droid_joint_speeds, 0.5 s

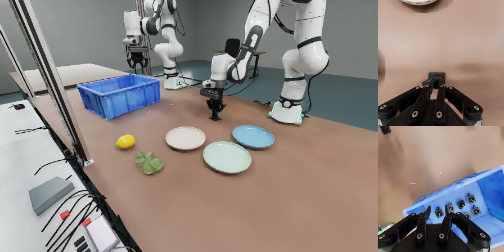R joints 43 -9 -20 -134 -4 126 -45, 449 -341 248, 3 1 -100, 94 -33 2, 45. L joints -42 12 -9 -150 7 161 -54, 275 187 31, 0 -1 -100, -5 -100 1, 18. Camera 1082 696 479, -64 -59 -49, -67 74 0

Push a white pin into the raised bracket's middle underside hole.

[0.07, 0.26, 0.06, 0.23, 0.10, 0.02, 0.34, 0.51, 0.01, -0.09, -0.02, 0.00, -0.05, -0.09, 0.04, 1.00]
